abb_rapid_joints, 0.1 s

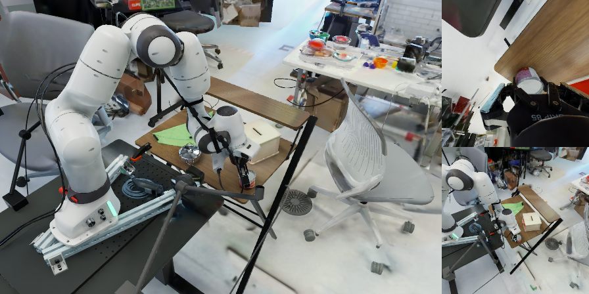R joints -19 36 -8 -133 5 183 14, 479 -269 31, 17 -17 -97, 71 70 0, 65. Camera -321 -773 975, 61 48 -64, 62 -79 0
MoveAbsJ [-18.9,36.1,-8.0,-133.4,5.1,182.8,14.4], vmax, fine, tool0;
g_MoveTo 64.6;

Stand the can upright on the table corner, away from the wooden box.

MoveAbsJ [-18.7,36.0,-8.1,-133.5,5.2,182.8,14.4], vmax, fine, tool0;
g_MoveTo 24.8;
